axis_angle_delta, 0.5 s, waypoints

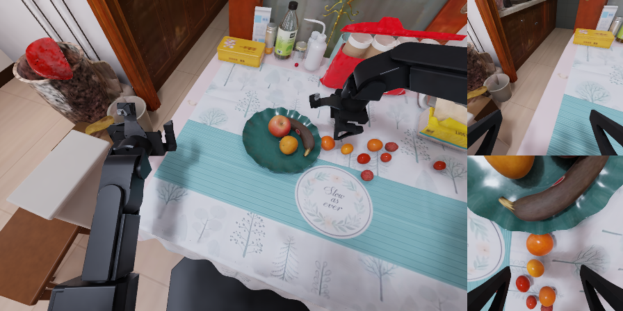R 587 -273 97, 2 1 -100, 99 -12 2, 77. L 559 235 140, 94 0 -34, 0 -100 0, 99. Base. Camera 217 23 568, 50 0 -87, 0 -100 0

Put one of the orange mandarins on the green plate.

right position: -0.4 0.1 -2.2; rotation: -0.30 0.91 0.29 1.0; gripper: 7.7
left position: 0.0 0.0 0.0; gripper: 9.9
base: 0.0 0.0 0.0
